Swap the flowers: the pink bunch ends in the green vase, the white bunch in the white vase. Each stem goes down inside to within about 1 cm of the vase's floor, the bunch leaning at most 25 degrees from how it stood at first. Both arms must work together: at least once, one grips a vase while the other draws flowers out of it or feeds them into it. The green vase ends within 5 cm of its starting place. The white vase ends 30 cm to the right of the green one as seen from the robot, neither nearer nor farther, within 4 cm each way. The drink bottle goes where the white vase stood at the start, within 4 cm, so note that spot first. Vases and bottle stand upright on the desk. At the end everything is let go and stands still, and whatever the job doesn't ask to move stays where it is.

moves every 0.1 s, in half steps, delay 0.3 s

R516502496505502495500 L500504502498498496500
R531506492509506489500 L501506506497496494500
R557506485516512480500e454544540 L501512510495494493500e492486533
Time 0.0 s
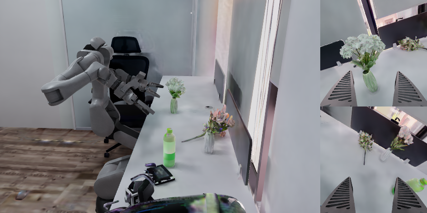C521 R488655630575566495526463411119e372618584 L505660757593535489478529407119e341627758

R575506485521514473500e446546551 L501514510493494489500e491488547
R582516480527516473500 L499522506492494487500
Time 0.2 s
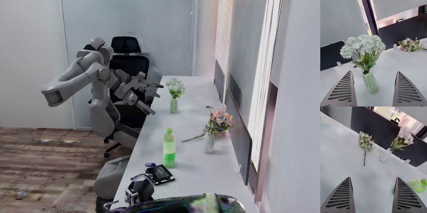C521 R490656630577564496524465410119e370621586 L505661758594533489479529406119e341626758

R592516475529518470500 L501524512490492483500
R603514470525522473500 L502526518488490481500e508510535
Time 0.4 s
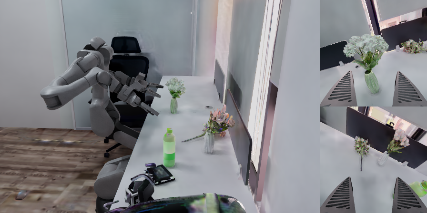C521 R497656628582557496518468407119e366626590 L506661759595529491483527405119e340625760

R613510467524524477500 L504524520488488479500e514520549
R624498461518526482500 L503524510490492481500
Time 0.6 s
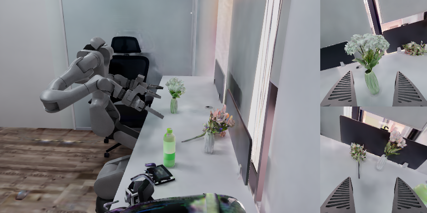C521 R506659627587550496510476403119e362631595 L506664760597524493487525404119e340625763

R626492459515526486500e623558504 L505520509488492481500
R623484464513524490500e631560517 L505514511488492483500e526532529
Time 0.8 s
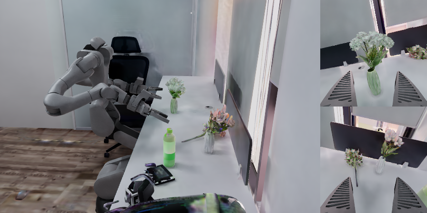C521 R515663625590544494501485401119e365636597 L506666763599517497493521402119e341626765

R617484464511524495500 L505512511490492485500e526530537
R593484473510518497500 L504510502495496489500
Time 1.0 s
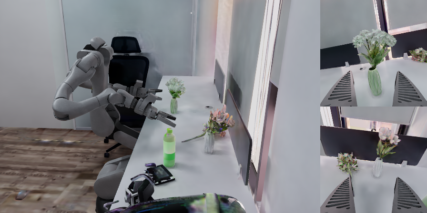C521 R526666622590542489491492401119e375642598 L506669764599510499497518402119e343629768

R570482480507514495500 L504506504495496491500
R535492490504508498500e538526534 L502502504497498494500
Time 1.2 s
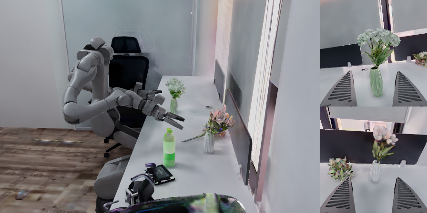C521 R537668619589541483483497402119e387647600 L507670766600505503502513401119e345632770

R513492494e515516522 Le506504513
R504496498 Le504500514
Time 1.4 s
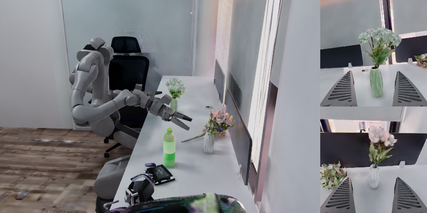C521 R545667617589541479477500403119e396651603 L507672766600501504504512401119e347634772

R502496498
hold
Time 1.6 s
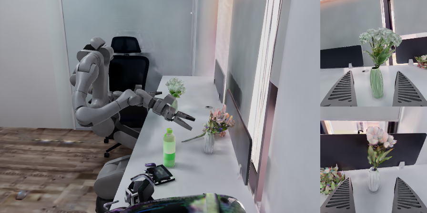C521 R548666616588541477475501403119e399653606 L507672766600500505505511401119e348635772

hold
hold
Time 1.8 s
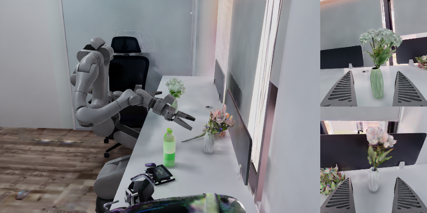C521 R548666616588541477475501403119e400654607 L507672766600500504504511401119e348635773

R521502493 L516498500
R541506489 L530498500
R559508485 L548496500
R570508482e557510526 L561494501
